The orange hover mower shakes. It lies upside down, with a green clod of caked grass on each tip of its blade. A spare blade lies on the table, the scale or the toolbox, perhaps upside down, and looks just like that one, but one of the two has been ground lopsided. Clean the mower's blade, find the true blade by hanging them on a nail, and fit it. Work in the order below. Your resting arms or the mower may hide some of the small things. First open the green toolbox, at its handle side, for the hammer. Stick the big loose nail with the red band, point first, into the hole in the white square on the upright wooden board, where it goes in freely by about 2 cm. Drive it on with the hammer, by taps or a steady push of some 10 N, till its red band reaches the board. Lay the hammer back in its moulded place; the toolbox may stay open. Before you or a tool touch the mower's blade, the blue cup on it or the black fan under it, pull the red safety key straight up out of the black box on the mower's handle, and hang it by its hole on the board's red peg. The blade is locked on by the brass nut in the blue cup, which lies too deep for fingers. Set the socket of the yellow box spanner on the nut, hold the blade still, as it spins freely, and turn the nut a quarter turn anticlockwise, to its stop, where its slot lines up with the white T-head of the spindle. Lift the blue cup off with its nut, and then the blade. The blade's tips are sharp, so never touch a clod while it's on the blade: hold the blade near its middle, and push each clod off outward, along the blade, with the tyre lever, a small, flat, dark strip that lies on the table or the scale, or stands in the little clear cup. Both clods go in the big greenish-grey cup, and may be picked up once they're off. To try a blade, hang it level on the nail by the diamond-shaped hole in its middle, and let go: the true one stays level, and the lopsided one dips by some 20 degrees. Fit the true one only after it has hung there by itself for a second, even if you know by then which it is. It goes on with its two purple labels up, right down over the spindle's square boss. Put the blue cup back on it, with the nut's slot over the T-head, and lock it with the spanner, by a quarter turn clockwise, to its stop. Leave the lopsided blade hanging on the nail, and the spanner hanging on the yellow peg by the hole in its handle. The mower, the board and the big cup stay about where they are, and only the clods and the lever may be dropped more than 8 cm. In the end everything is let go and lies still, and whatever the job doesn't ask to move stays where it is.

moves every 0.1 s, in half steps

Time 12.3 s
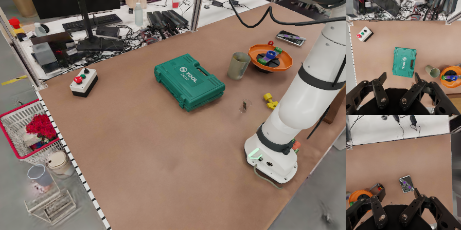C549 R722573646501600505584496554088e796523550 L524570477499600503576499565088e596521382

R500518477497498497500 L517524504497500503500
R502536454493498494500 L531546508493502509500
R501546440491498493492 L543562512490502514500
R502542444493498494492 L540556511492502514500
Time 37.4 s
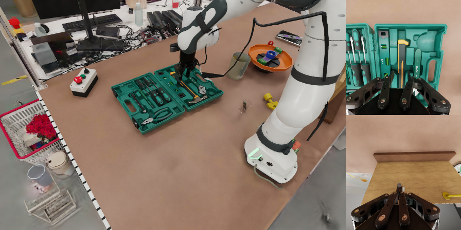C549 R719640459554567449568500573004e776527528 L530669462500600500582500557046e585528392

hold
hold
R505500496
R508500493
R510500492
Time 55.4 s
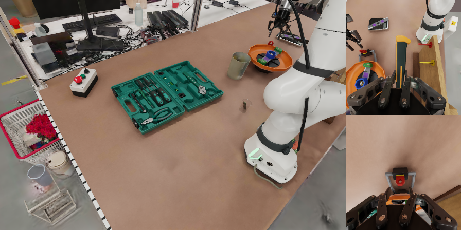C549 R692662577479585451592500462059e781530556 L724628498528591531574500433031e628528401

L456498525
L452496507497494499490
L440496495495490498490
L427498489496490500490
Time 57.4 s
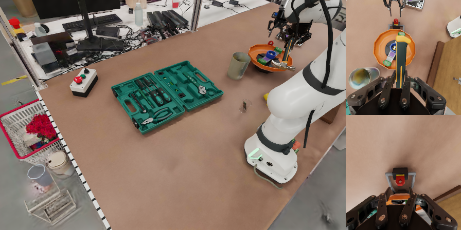C549 R692662577479585451592500462059e781530556 L664628490519595525592491462031e624518370

L452498492497492499490
L459500492497492499490
L445500489496490500490
L422500486494488500490
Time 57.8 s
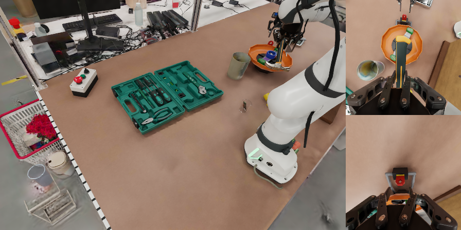C549 R692662577479585451592500462059e781530556 L653628487518596523595490469031e625517366

L450498493496492501490
L459500492498492501490
L445500491496490500490
L422500486496488500490
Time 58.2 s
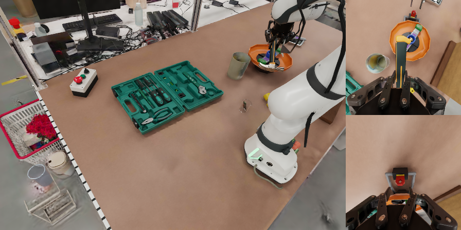C549 R692662577479585451592500462059e781530556 L641628485516596521597489476031e625517363

L449498494497492499490
L456500491498492501490
L446500488496490500490
L422500486494488500490
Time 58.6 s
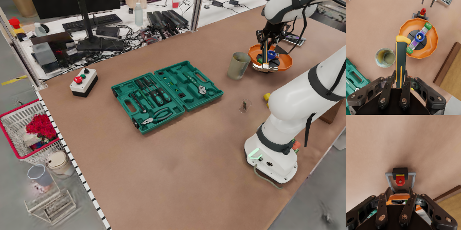C549 R692662577479585451592500462059e781530556 L629628482515597519598488484031e624517361

L448500492496492501490
L455500493496492501490
L445500489496490501490
L420502487494488500490
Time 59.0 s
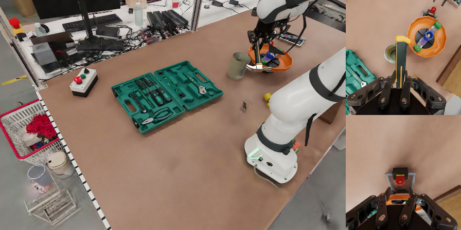C549 R692662577479585451592500462059e781530556 L617629480514597517599487491031e624517361

L446502492496492501490
L455502493496492501490
L445504491496490501490
L422508486494488502490
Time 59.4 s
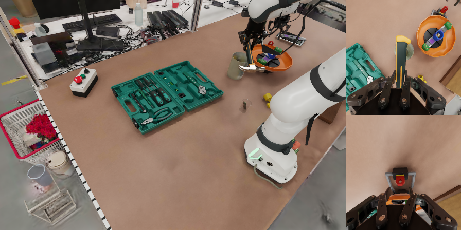C549 R692662577479585451592500462059e781530556 L606629477513598515599487499031e623517361

L448506492496492501490
L456510495496492501490
L444510493496488501490
L420516487494486502490
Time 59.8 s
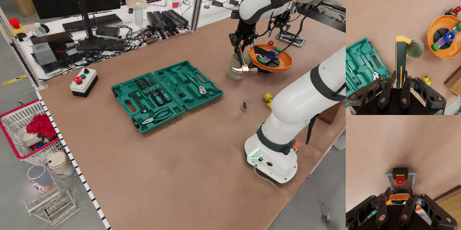C549 R692662577479585451592500462059e781530556 L594631475511598514599488507031e621517363

L449510494496492501490
L456512495496494501490
L446514492496490501490
L422522486494486502490
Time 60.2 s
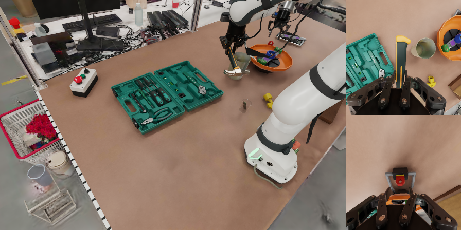C549 R692662577479585451592500462059e781530556 L583634472510599511598489514031e618517366

L447516494496492501490
L456516497499492503490
L447518494497490503490
L425526487495488504490
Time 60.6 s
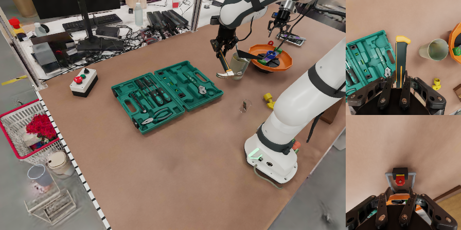C549 R692662577479585451592500462059e781530556 L571638470508599510597490522031e614517369

L447520494496492501490
L454516498498492501490
L446518492497488503490
L425526487497486503490
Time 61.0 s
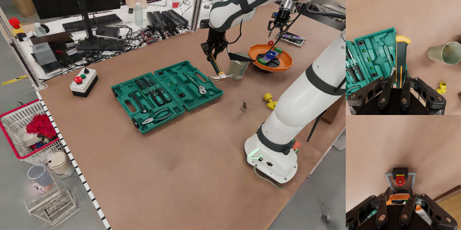C549 R692662577479585451592500462059e781530556 L560642468506599508595491529031e609518373

L449522494497492503490
L456518495496492501490
L446518492497490503490
L425526487496488501490
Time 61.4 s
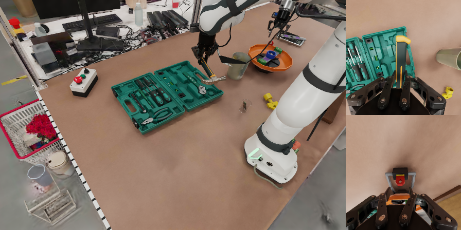C549 R692662577479585451592500462059e781530556 L549646465505600506593493536031e603519377

L447520494496492501490
L459522498497492503490
L456530495497488503490
L436544488495484504490
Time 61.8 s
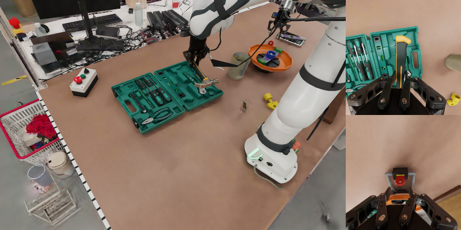C549 R692662577479585451592500462059e781530556 L539652463503600504590495544031e597521381

L451534495496490501490
L473534502497492503490
L485540499497490503490
L480550497497490503490
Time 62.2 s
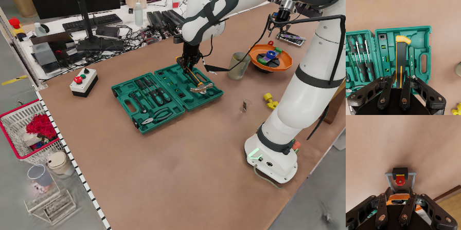C549 R692662577479585451592500462059e781530556 L533660462502600501586497551031e591524386

L478544499499492503490
L486522503
L494518500499496503490
L496520501
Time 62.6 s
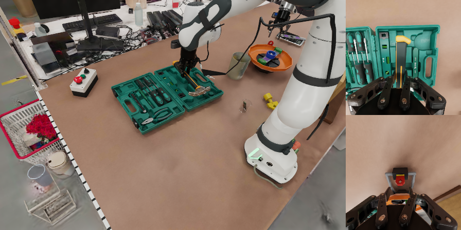C549 R692662577479585451592500462059e781530556 L531665462501600501584499554031e587526389

L497522503499496503490
L497518503
L497514503499498503490
L496516501500496500490
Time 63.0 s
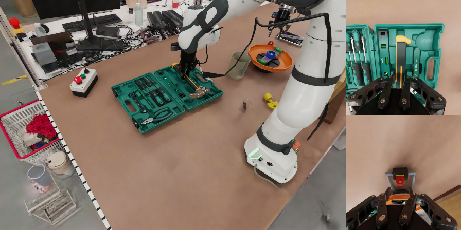C549 R692662577479585451592500462059e781530556 L531668462500600500583500556031e586527390

L494518502
L497512503
L497504503
hold
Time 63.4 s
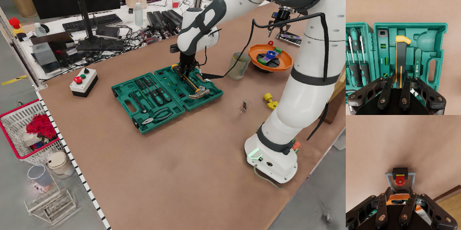C549 R692662577479585451592500462059e781530556 L531670462501600500583499556031e584528392

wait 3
L498514501499498503490
L499524503
L499528503
L499516503
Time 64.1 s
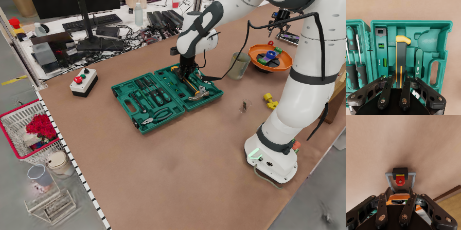C549 R692662577479585451592500462059e781530556 L531674462500600500582500557031e583530393

L496508501500498500490
L498512501
L501518502
L499518503
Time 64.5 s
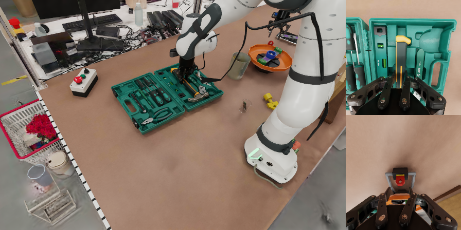C549 R692662577479585451592500462059e781530556 L530677462500600500582500558031e582531394

L499514503500498500490
L498508501
L499504503
hold
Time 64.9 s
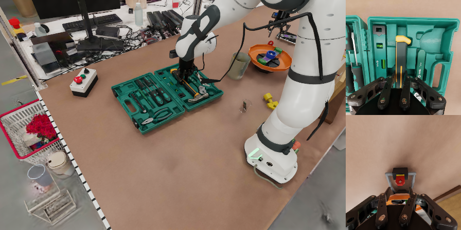C549 R692662577479585451592500462059e781530556 L530678462500600500581500558031e581532395

hold
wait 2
L500506500
L500512500
L498512501
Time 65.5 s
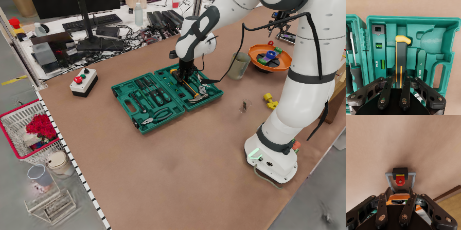C549 R692662577479585451592500462059e781530556 L530679462500600500581500558031e580532396

L498512501
L500512500
L500510500
L500512500
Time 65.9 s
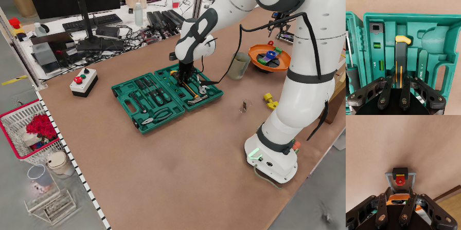C549 R692662577479585451592500462059e781530556 L530682462500600500581500558031e579533397

L500512500
L500512500
L501506502
L501504502
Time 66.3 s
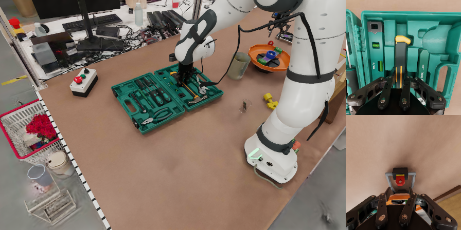C549 R692662577479585451592500462059e781531556 L530683462500600500581500558031e579534397

hold
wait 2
R497522499 L501502502501500502514
R496542495 L501502502501500502514
R496552495 L501502502500498500514
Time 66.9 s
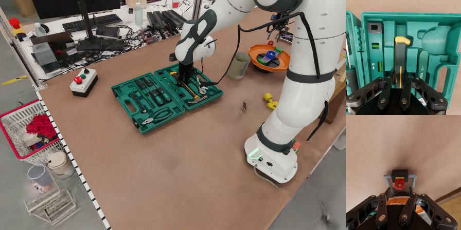C549 R692668577480585451592500462059e779532558 L530683463500600500581500559040e579534397

R495540498500498500500 L501502497499500498508
R496528501 L499472496
R498528501 L501442497
R500520500500500500460 L511422494
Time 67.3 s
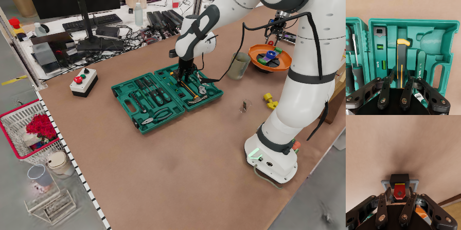C549 R691675576481585450593499463057e776536561 L530676463500600500581500559045e582531395

R500506500501500502460 L521426494
R498496501501500502460 L522450492
R499498498500500500460 L535458491499502498509
R501500497500500500465 L550460490497504497509
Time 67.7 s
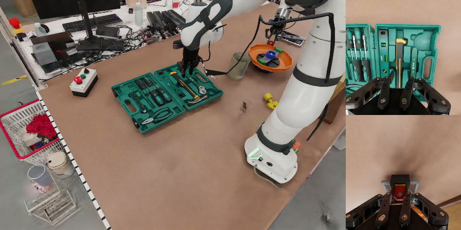C549 R691675577480585451593500463034e776536561 L535664462500600499582500558050e589525388

R501500497500500500466 L565456491497504497507
R501500497500500500466 L540470494
L539480490497502499507
L552482489497504499507
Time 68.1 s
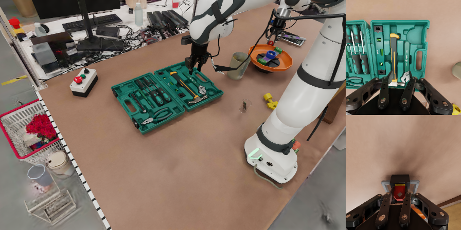C549 R691675577480585451593500463034e776536561 L545658461501600498583501556057e596522383

L571468491497504499507
L550474490
R500490500 L544486488497502497505
R500482500 L556492490497504497505
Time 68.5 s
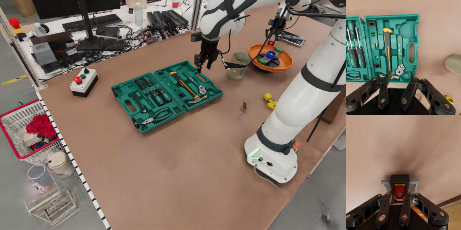C549 R691674576480585451593500463034e776536561 L556653460501600496584501554063e603519379

R500474500 L576480491497506497505
R500480500 L552482489
R500486500 L544492488
R501484502 L558500489497504499500
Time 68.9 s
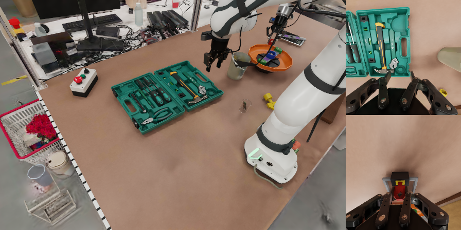C549 R691671576480585451593500462034e777534559 L567651459502600495585501552065e609518374

R501476502 L579496490497506499500
R501480502 L552492491
R501480504 L545498490497502497500
R501474504 L556504490
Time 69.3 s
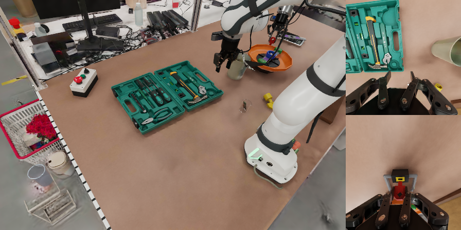C549 R691666576480585451593500463034e779532557 L579650458503600493587501550065e614517371

R501464504 L579502490497504497500
R503474503 L552498489
R503480503 L545500490497502499500
R501476504 L556502490497504499500
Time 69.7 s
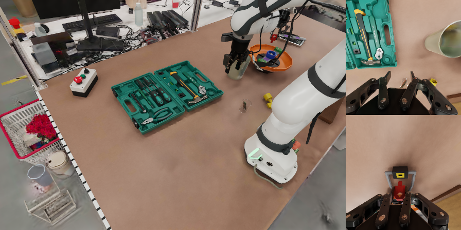C549 R691661576480585451593500463034e781530555 L591650457503600492588501548065e618517368

R500464504 L579502490
R501474504 L552498489499502498500
R502492506 L543502488497502497500
R502502506 L554506490495504498500
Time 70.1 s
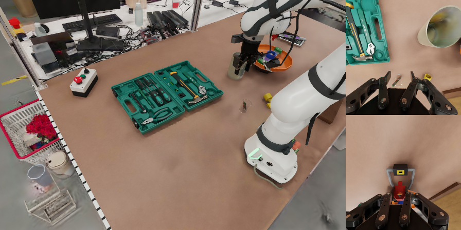C549 R691657576480585450593500463034e783529554 L603650455504599491589501546065e621517365

R500502504 L577508490497504499500
R500500504 L552504491
R500500504 L541510489497502499500
R500500504 L552516491497504497500
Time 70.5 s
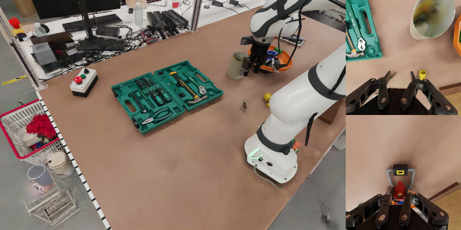C549 R691657576480585450593500463034e783529554 L615651454504599489590501544065e623517364

R500500504 L576522491497506497500
R500500504 L549514494
L540520494497502499500
L548530493
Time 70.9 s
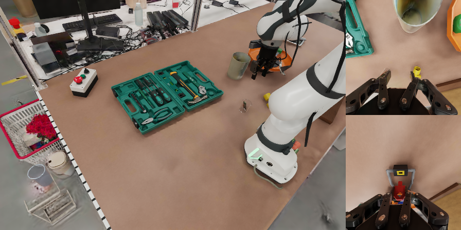C549 R691657576480585451593500463034e783529554 L627655453505599488591501541065e623517366

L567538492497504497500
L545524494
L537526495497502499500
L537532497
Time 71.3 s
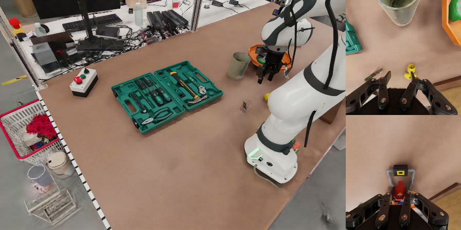C549 R691657576480585451593500463034e783529554 L637661451506599486592500539065e622518372

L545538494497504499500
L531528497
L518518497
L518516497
